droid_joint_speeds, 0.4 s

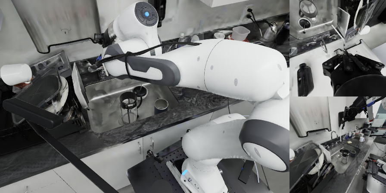R joints -4 -35 25 -143 19 161 26, 512 195 427, 76 14 -64, 17 90 40, 4. Camera -167 375 863, 58 -32 -75, -48 -88 0

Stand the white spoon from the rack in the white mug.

[-0.23, -0.14, 0.03, -0.10, -0.08, -0.05, 0.12, 1.00]
